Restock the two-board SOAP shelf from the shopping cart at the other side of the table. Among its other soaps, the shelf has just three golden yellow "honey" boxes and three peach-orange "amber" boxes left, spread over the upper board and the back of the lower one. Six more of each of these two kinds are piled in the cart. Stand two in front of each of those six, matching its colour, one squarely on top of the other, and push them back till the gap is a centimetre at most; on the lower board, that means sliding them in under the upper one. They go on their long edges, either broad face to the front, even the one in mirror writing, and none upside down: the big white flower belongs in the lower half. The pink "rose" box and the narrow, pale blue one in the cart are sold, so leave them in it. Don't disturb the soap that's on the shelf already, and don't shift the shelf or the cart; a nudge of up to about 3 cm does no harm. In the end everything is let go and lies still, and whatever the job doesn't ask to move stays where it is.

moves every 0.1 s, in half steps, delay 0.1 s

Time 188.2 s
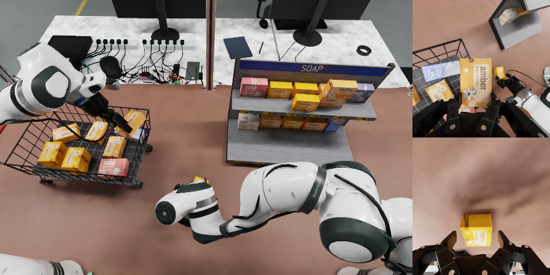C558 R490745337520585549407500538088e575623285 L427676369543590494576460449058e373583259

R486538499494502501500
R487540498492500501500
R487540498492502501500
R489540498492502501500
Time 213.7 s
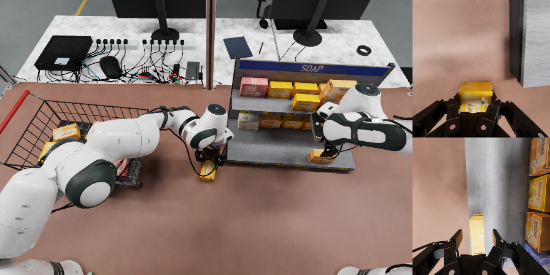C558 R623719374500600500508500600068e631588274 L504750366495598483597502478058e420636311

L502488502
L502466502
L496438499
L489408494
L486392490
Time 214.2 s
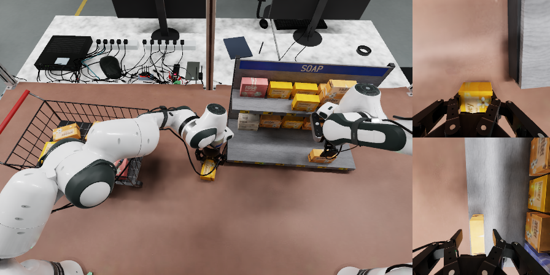C558 R623719374500600500508500600068e631588274 L504749368496599484598501478058e420635310

L470378483
L459376475492502501490
L450382468490502502490
L445382465490502502490
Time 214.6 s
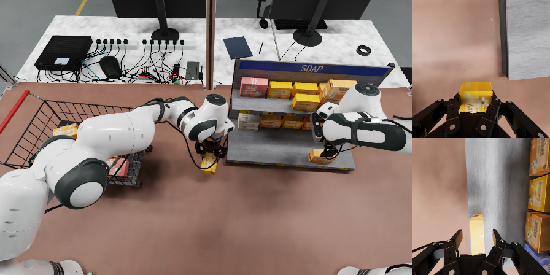C558 R623719374500600500508500600068e631588274 L504736370497599487598501479058e418628308

L444384461490502502490
L446388459490504500490
L446386459490506500490
L444384457490506500490
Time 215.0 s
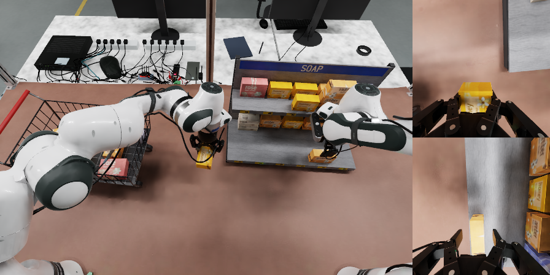C558 R623719374500600500508500600068e631588274 L499722370496599487598501480058e413620305

L445388457490506500490
L447386457489506498490
L447386457489508498490
L449390456489508498490
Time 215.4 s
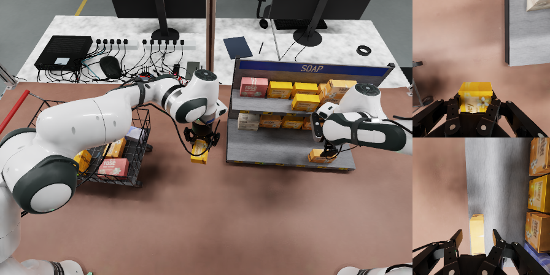C558 R623719374500600500508500600068e631588274 L494709369496599487598502481058e409612302

L449392456490508500490
L451398456492508499490
L456408457491508497490
L464428458489508498490
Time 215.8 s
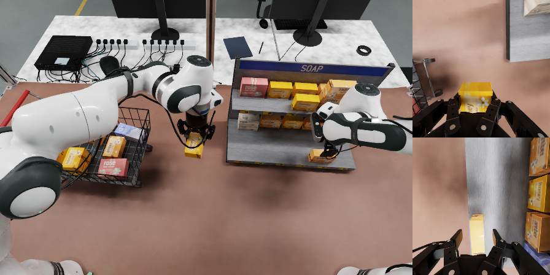C558 R623719374500600500508500600068e631588274 L489695368495599487598502481058e405607298

L466438457489506498490
L470446459489506498490
L472450460489508498490
L473452462489508498490
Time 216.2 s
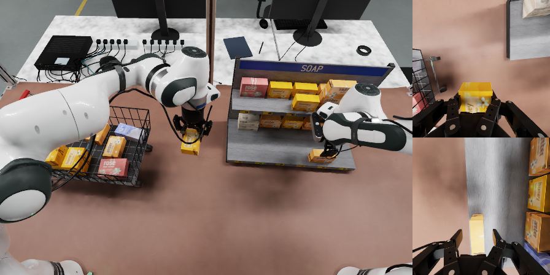C558 R623719374500600500508500600068e631588274 L487689368496599487598502481058e403604296

L475452462491508497490
L477458463491508497490
L479460463491508497490
L479460461489508498490
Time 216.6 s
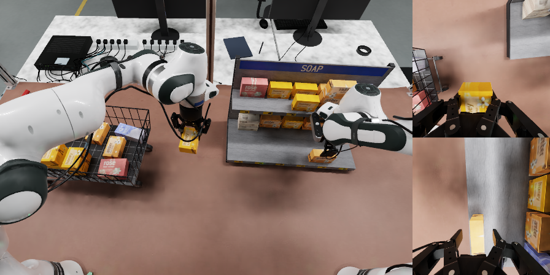C558 R623719374500600500508500600068e631588274 L485686368496599487598502481058e402603295

L477458462489508498490
L477460463489508498490
L479464465491508497490
L483468464491508497490
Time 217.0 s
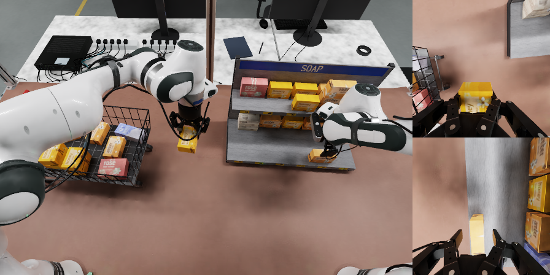C558 R623719374500600500508500600068e631588274 L484684367495599486598502481058e402602294

L485472464491508497490
L485474464489508498490
L483474464489508498490
L485474464489508498490
L486474466491508497490
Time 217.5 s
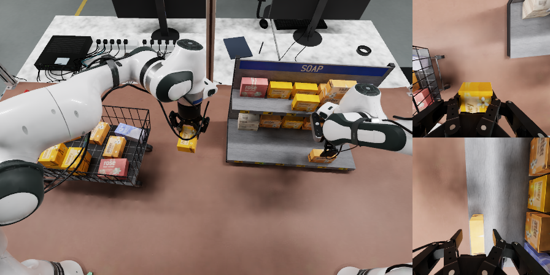C558 R623719374500600500508500600068e631588274 L484683367495599486598502481058e401602294

L486474466491508497490
L486474466491508497490
L486474466491508497490
L486474466491508497490
L485476472493506497490
L486484480496504499490
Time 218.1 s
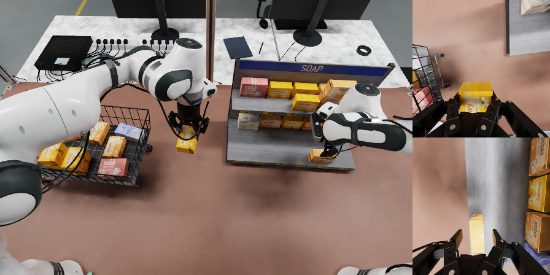C558 R623719374500600500508500600068e631588274 L484681365496599484598501479058e401601294

L490492488
L495500493
L499504494
L501504496
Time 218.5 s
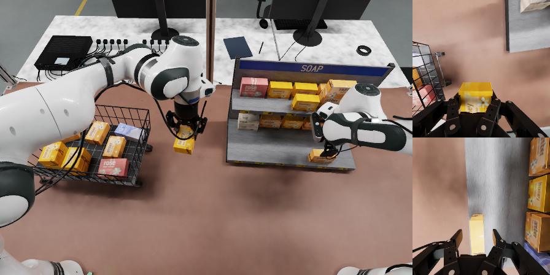C558 R623719374500600500508500600068e631588274 L482679363496599484597500478058e399600292

L501504496
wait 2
R490500492498504502500 L502500498499508496490
R479498485497508505500 L504498497501516494490
R461496475496516511500 L508494497502528489490
R443492464493522516500 L511492496505538485490
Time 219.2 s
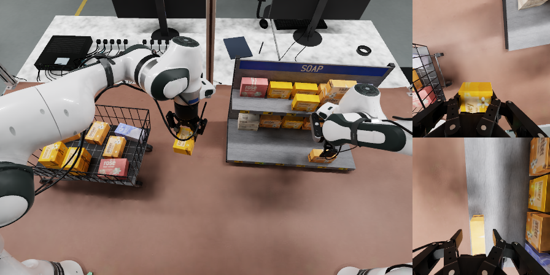C558 R622719373500600500510500600068e630588274 L482679362496598483596499472058e399599292

R429488456492526522500 L513490496507544482490
R422486451490528524500 L513490496509548482490
R418480452488530524500 L511490494511550482490
R418476454486530525500 L511490494513550481490
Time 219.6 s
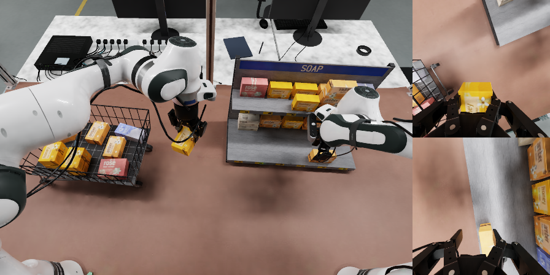C558 R614719369493600498522503598068e630587271 L484678361500599485587493451058e397597290

R418470462484530525500 L511490494513550483490
R417466466484530525500 L511490492513550483490
R416462475484530525500 L511490492513550483490
R415456481484530525500 L513490494515550483490
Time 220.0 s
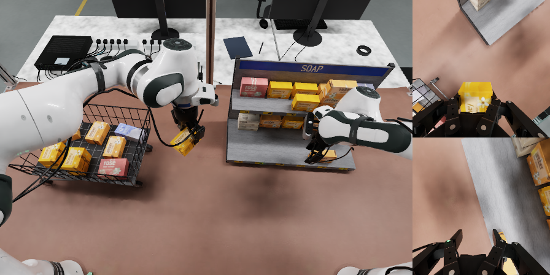C558 R604715363482598494535512593068e630586268 L486676360505599490569490429058e395594286

R413448489482530526500 L511490494515550483490
R410438498480532526500 L511488494516550485490
R406430507478532526500 L511488494516550485490
R405426513476532527500 L513486494516550485490
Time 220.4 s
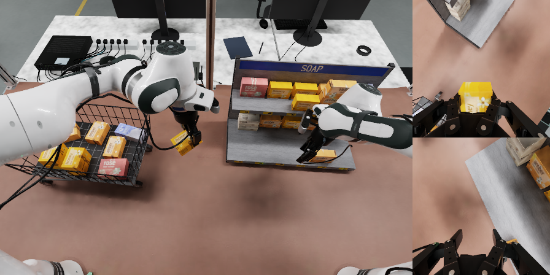C558 R593709361472595490547523585068e630586265 L487675359510599494547490412058e392592282

R425444514484524521500 L509490496512534488490
R425444514484524523500 L509490496512534488490
R419442513480526524500 L512488498514538485490
R431454511484520521500 L510490500512530488490
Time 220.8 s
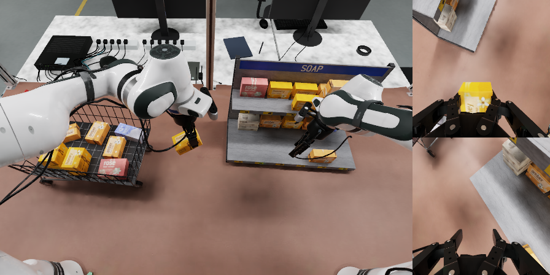C558 R584701361462592488556533576068e630586265 L488674357514599497526493404058e391590279

R425446514484520521500 L510488498512532488490
R418440517480524524500 L512486498514538487490
R430450515484518521500 L512488500512530490490
R424446516482520522500 L512486498514532489490
